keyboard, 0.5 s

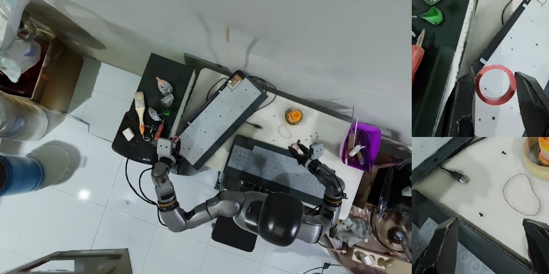R 364 1146 90, -48 56 68, 87 40 29, 47. L -125 1034 106, 22 60 77, 97 -15 -16, 27. Camera 1243, -1 99 11, 100 1 0

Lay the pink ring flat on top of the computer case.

R> d13 f24 s16 e2 l12 L> a54 f6 s23 k14 q12 j3 x27
